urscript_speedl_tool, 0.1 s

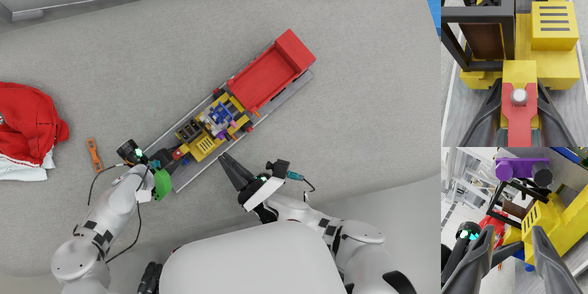R 23 947 62, -65 -1 76, 37 87 33, 26. L -73 974 78, 66 50 56, 65 0 -76, 18. Camera 1023, 1 100 9, 100 -1 0

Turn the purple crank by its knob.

speedl(in_tool([0.000, 0.000, 0.000, 0.00, 0.00, 0.00]), a=5) # right
rq_move(90) # right
speedl(in_tool([0.005, -0.001, 0.009, 0.00, 0.00, 0.00]), a=5) # left
rq_move(255) # left
